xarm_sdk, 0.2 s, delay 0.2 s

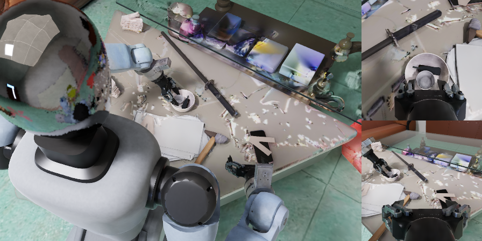R 298 -322 230, 77 22 -60, 26 -97 -2, 102. L 595 8 32, 8 -49 -87, -98 -17 1, 56. Camera -194 -249 1163, 51 16 -84, 29 -96 0
right.set_servo_cartesian([298.4, -321.7, 230.0, -177.9, -53.1, 13.1])
right.set_gripper_position(841)
left.set_servo_cartesian([595.3, 7.8, 31.9, 179.6, -29.9, -79.8])
left.set_gripper_position(457)

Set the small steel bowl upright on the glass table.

right.set_servo_cartesian([374.2, -256.1, 199.8, -173.7, -52.7, 10.0])
right.set_gripper_position(621)
left.set_servo_cartesian([582.2, 42.7, 88.7, 180.7, -31.3, -75.1])
left.set_gripper_position(497)
